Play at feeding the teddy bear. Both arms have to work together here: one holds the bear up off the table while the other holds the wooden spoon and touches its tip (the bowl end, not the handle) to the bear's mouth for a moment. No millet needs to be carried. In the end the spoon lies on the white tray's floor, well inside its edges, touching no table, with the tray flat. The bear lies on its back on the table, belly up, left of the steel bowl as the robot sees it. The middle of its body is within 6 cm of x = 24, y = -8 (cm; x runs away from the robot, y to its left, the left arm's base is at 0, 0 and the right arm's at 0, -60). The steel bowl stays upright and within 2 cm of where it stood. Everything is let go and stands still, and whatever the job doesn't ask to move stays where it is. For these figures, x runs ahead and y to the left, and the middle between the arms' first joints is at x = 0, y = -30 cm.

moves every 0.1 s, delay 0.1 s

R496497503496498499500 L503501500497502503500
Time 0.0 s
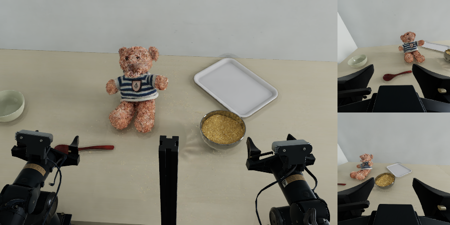C548 R564689397484516597598508515100 L428696404510528595599508487100

R492494505493496498500 L505501501494504506500
R481486516486491495500 L510503502487509512488
R471479526481487494500 L514503504482513517488
R461478538479484493495 L517504506479517520486
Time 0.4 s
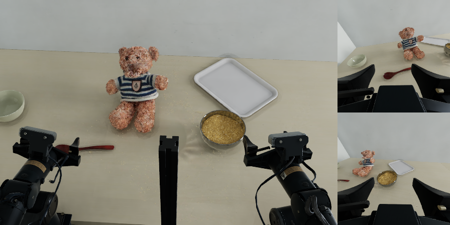C548 R561687399478528594598508520100 L430697404512537592597515481092

R456480547479482493495 L517505508479519522491
R452489553481481494495 L515508510479520522487
R449495557482480495500 L514510512479521522491
R447502558485480497500 L514512514479522520487
